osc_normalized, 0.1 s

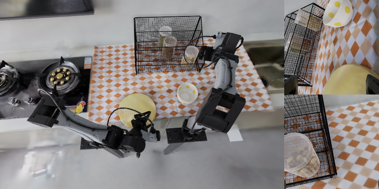R 373 -384 229, 76 -17 -63, -22 -98 0, 97. L 59 -35 133, 68 -67 -31, -54 -17 -82, 75. Camera -167 9 840, 46 -2 -89, -7 -100 -1

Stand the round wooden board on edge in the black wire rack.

[-0.090, -0.088, 0.100, 0.001, 0.021, 0.044, -1.00, -0.051, 0.026, -0.138, 0.133, -0.138, -0.040, -0.47]
